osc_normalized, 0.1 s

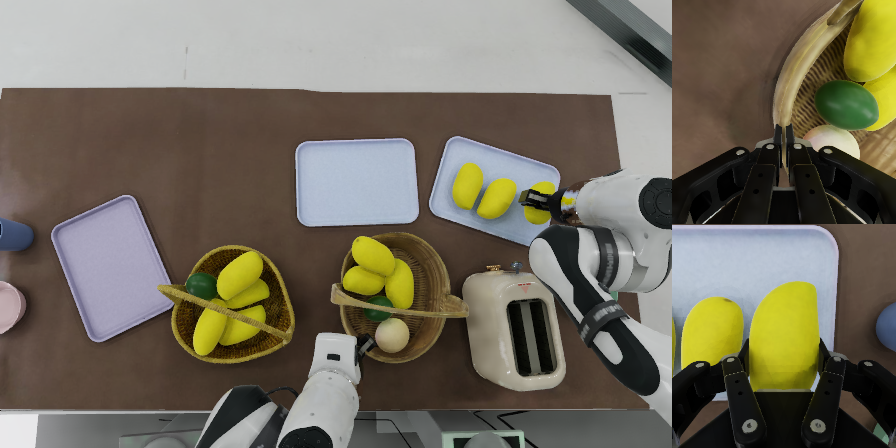R 625 -486 63, 21 -8 -97, -32 -95 1, 61. L 323 -60 75, 22 -24 -95, 63 -70 33, 6. Camera 454 -4 851, 16 -2 -99, 0 -100 2

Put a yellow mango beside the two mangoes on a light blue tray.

[-0.002, -0.001, -0.020, 0.000, 0.005, 0.000, 0.51, 0.000, 0.000, 0.000, 0.000, 0.000, 0.000, 1.00]
